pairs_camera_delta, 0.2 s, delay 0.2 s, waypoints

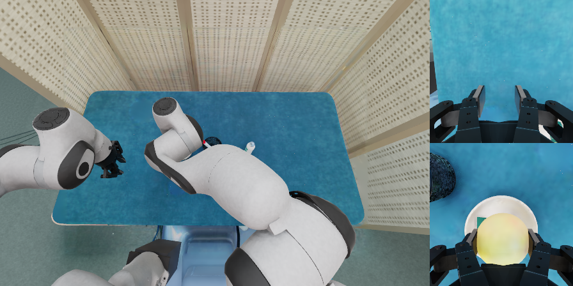R -154 13 826, -4 36 93, -83 50 -23, 53. L -353 86 688, -2 43 90, 0 -90 43, 36. Camera 894, 1 -36 -93

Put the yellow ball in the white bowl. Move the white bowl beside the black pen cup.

R: position x=-5 y=+4 z=+46 rotation rx=-0.2 ry=+3.4 rz=+3.0 grip=-39 | L: position x=+4 y=+2 z=+6 rotation rx=+1.8 ry=+1.0 rz=+0.2 grip=+1
